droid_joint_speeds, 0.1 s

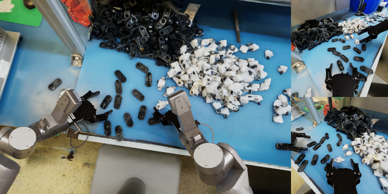R joints -4 44 -31 -133 46 49 -21, 359 -79 40, 61 44 -66, 57 -82 -3, 70. L joints 34 33 0 -132 -11 32 -29, 334 132 32, 59 -60 -54, -71 -71 0, 70. Camera 209 -39 749, 23 4 -97, 16 -99 -1

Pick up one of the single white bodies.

[0.06, 0.07, -0.18, -0.01, -0.06, -0.04, -0.08, 0.00, 0.00, 0.00, 0.00, 0.00, 0.00, 0.00, 0.00, 0.00]
